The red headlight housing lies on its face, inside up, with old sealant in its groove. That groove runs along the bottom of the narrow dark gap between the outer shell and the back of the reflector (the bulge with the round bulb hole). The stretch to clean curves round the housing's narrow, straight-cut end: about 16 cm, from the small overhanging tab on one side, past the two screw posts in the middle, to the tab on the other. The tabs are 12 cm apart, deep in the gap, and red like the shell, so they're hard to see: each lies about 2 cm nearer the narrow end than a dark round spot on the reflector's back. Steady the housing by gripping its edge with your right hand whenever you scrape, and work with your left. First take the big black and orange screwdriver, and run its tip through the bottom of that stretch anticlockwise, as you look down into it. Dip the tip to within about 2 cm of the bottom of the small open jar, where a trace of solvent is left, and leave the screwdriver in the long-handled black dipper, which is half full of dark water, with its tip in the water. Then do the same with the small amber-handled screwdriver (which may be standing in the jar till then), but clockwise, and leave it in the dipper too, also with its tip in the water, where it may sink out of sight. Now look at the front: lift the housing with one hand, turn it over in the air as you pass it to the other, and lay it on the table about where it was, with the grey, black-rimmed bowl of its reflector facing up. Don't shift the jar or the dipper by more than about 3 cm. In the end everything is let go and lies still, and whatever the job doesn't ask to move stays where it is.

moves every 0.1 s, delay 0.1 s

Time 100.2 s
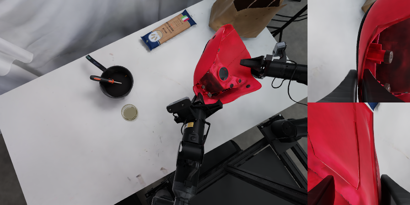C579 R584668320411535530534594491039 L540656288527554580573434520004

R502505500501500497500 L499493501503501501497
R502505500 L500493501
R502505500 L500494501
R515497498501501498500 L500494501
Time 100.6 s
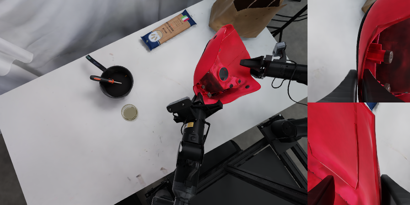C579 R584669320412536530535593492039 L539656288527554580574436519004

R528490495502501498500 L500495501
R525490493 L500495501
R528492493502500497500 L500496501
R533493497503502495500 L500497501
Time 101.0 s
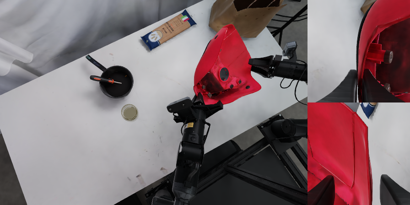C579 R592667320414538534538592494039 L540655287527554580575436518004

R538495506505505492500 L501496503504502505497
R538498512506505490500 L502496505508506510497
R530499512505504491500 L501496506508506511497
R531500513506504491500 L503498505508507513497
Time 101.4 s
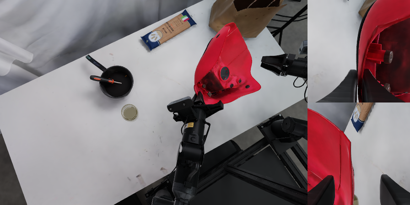C579 R604665323420543542546589497039 L539654288527551582578439513004

R534501514506505490500 L503500505507507513497
R533501514505505491500 L504501505507507513497
R520502509502503494500 L504502506508509516497
R508502503 L505502506509510517497
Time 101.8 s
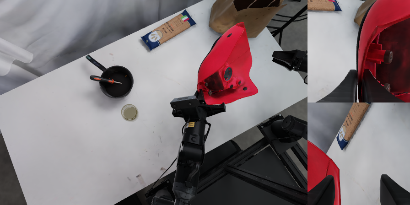C579 R616665328429548551557582501039 L540652290527546585587451499004

R502502500 L505502507510510520497
R501502500 L506502507511510520497
L506502507511509519497
L506501507511509520497
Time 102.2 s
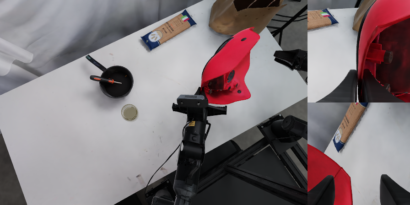C579 R616665328429549551557582501039 L541651292527542587594469485004

L506501506511509520497
L506501506510509521497
L507502505510509521497
L507502505510509521497
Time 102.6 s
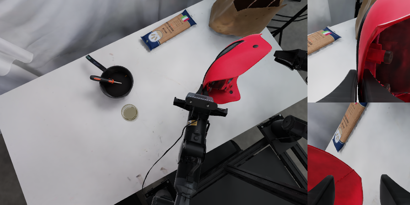C579 R617665328429549550557582500039 L542649294528536589596497471004

L508502505511508520497
L508502505511508520497
L508501504511508520497
L507501504511507520497
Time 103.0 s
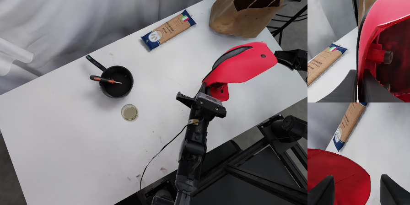C579 R616665328429549550557582500039 L544649295529531590591521464004

L507501504511507520497
L507502504511506520497
L507502504510506519497
L508502503510506519497
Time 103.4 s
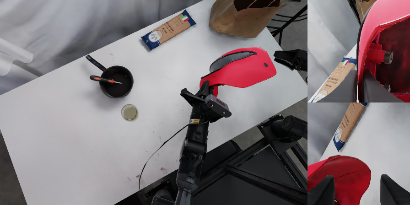C579 R616665328429549550557582500039 L545647296530526592579547461004

L508504502510506519497
L508506502510506521497
L508511501510506522497
L509514501509506522497
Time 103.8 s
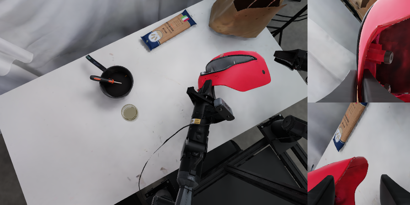C579 R616665328429549550557582500039 L547647297531521593564568463004

L509516501508506522497
L509516500508506522497
L508516499508507522497
L508516499509507522497
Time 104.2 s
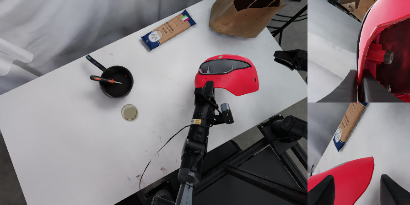C579 R616665328429549550557582500039 L549651297533519593540586468004

L509516499509507523497
L509516499510507523497
L509516498509506523497
L510516497509506523497
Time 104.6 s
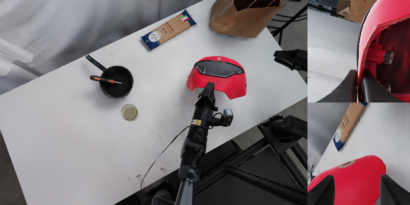C579 R616665328429549550557582500039 L551655297535518592515596476004

L509521497509506520497
L507527498509505516497
L505534497508503510497
L504537496507503506497
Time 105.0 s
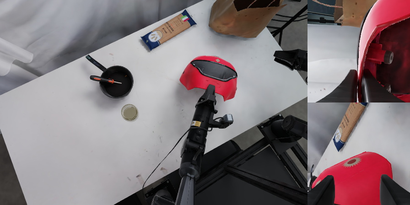C579 R616665328429549550557582500039 L552660296536515592498599484004

L504529495505502503497
L503524495504502501497
L503520495503502501497
L502519495503502500497
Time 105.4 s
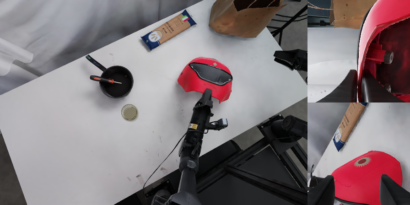C579 R616665328429549550557582500039 L552670295537511592495599490004

L502518494
L502514495
L503512496
L503512497
